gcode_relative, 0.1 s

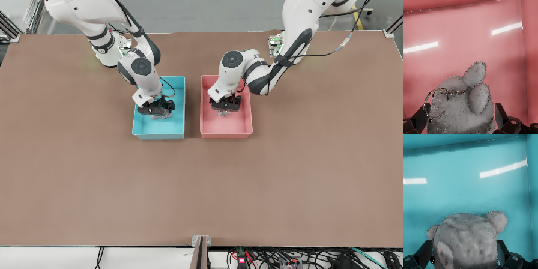R 372 -203 33, 0 0 -100, -10 -100 0, 86. L 360 120 50, 0 0 -100, -13 -99 0, 86. Camera 826 24 936, -34 -2 -94, 0 100 -2

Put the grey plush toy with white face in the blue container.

T1 G91 G1 X0.0 Y0.0 Z0.0 A0.0 B0.0 C0.0 S85.6
T2 G91 G1 X0.0 Y0.0 Z0.0 A0.0 B0.0 C0.0 S86.0
